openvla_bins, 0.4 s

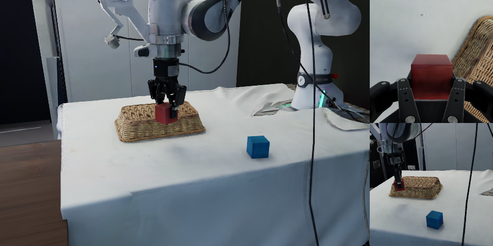R -53 -31 963, 0 93 36, -72 -24 65, 50. Camera 411, 0 -94 -35

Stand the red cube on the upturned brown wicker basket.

107 87 198 127 162 142 31
